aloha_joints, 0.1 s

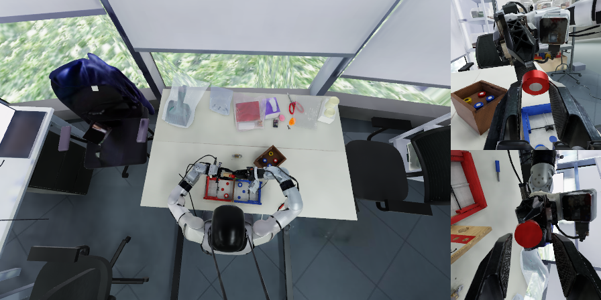R joints -74 -68 62 15 10 -67 28, 257 -27 205, -4 95 -32, 15 32 93, 38. L joints -51 48 -44 7 -63 -9 -65, 255 -13 196, -18 -98 12, -98 17 -9, 25. Camera 70 26 1122, 32 0 -95, 5 -100 1
[-0.897, 0.845, -0.759, 0.129, -1.096, -0.151, -1.139, 0.30, -1.283, -1.181, 1.089, 0.255, 0.168, -1.171, 0.496, 0.45]

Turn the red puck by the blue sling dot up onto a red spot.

[-0.897, 0.845, -0.759, 0.129, -1.096, -0.151, -1.139, 0.19, -1.283, -1.180, 1.092, 0.261, 0.167, -1.179, 0.501, 0.46]
